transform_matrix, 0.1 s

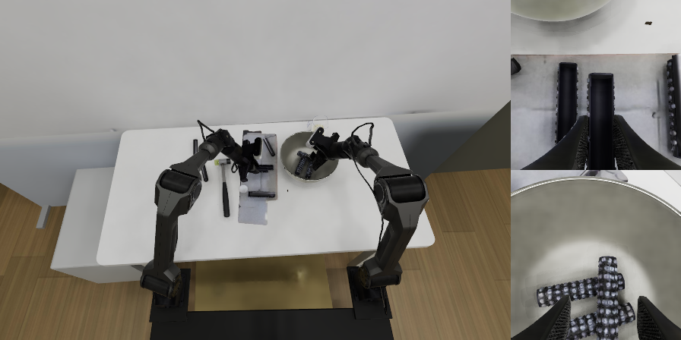R 447 -180 100, 46 43 -78, 77 -62 11, 44. L 405 28 64, -2 -53 -85, -100 7 -2, 20. Camera -131 38 1007, 49 -1 -87, -3 -100 -1
right matrix: 0.436 0.775 0.458 0.447 0.655 -0.622 0.429 -0.180 0.618 0.113 -0.778 0.100; gripper: 0.044
left matrix: -0.065 -0.998 -0.022 0.405 -0.845 0.067 -0.531 0.028 0.531 -0.016 -0.847 0.064; gripper: 0.020

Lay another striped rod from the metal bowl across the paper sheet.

right matrix: 0.440 0.770 0.461 0.450 0.657 -0.627 0.419 -0.181 0.612 0.118 -0.782 0.095; gripper: 0.046
left matrix: -0.059 -0.998 -0.037 0.401 -0.843 0.069 -0.533 0.028 0.534 0.000 -0.845 0.061; gripper: 0.014
